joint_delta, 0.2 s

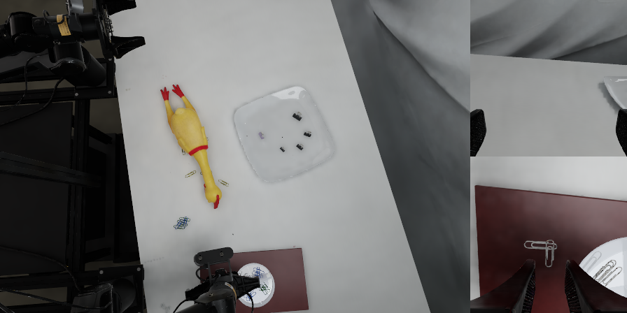R joints -5 97 -45 -1 43 -91, 259 -318 40, 1 0 -100, 100 -4 1, 23. L joints 11 1 -1 -3 17 0, 182 309 196, 98 5 -18, 6 -100 5, 100. Camera 319 -160 757, 4 19 -98, 98 -21 0

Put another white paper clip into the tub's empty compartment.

R532519508499478545501 L500500500500500500501
